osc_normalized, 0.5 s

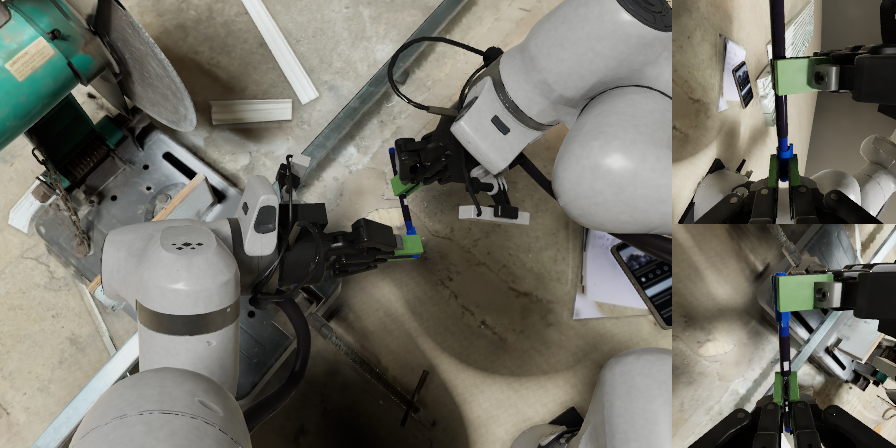R 414 -201 286, 18 47 -86, 33 80 50, 7. L 344 -160 282, -38 -88 -27, -10 -25 96, 12. Camera 184 43 1000, 30 -19 -93, -53 -85 0

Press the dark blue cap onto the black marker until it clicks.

[-0.026, 0.004, 0.002, 0.000, 0.000, 0.000, 1.00, 0.019, -0.006, -0.001, 0.000, 0.000, 0.000, 1.00]
